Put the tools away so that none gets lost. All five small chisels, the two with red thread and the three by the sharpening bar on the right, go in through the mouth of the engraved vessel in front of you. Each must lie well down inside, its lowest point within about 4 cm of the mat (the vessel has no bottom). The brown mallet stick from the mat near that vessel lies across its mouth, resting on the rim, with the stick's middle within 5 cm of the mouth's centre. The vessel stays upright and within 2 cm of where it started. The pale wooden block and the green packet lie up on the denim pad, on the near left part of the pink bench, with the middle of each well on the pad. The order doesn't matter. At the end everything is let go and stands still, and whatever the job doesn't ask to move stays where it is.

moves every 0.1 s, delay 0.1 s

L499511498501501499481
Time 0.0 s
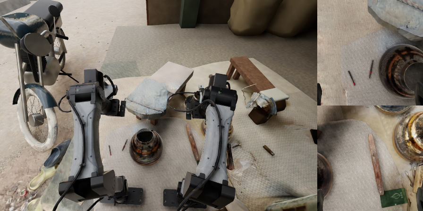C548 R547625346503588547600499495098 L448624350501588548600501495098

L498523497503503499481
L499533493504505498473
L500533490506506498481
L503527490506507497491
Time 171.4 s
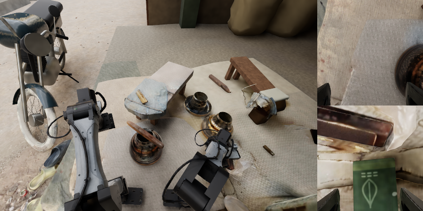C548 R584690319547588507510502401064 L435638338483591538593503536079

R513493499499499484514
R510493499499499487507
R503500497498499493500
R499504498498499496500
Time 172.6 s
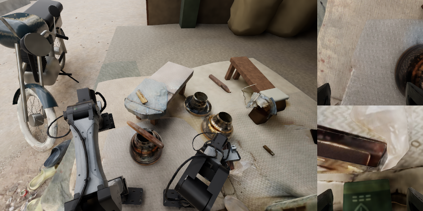C548 R588694317560580505510499401078 L435638338483591538593503536079

R497501501
R497500501
R497500501
R497500501
R497500501
R497500501
R497500501
R499503503
R501506505501498500500
R501510504
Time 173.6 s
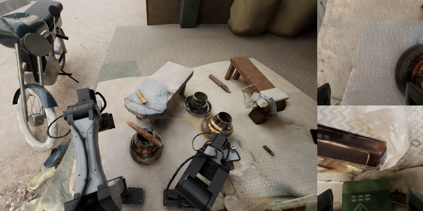C548 R588694318560580505510499401078 L435638338483591538593503536079

R498513502
R497515500
R498515501
R498515501
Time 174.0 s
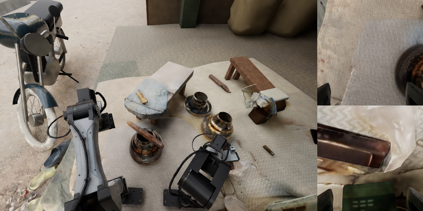C548 R589698318561579506510500401078 L435638338483591538593503536079

R497514501
R497510501
R497506501
R498503502500498501494
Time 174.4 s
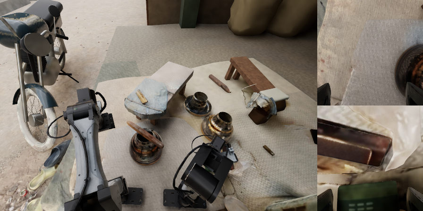C548 R588701318560580506510499401078 L435638338483591538593503536079

R498502502500498501494
R498502502500498501485
R498502502500498501488
R498502502500498501494
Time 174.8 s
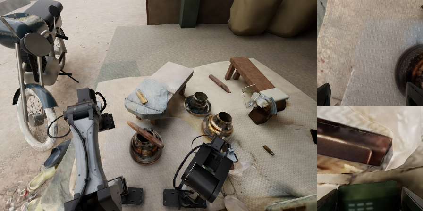C548 R588701318560580506510499401061 L435638338483591538593503536079

R498502502
R498502502
R499502502
R499502501500499501493
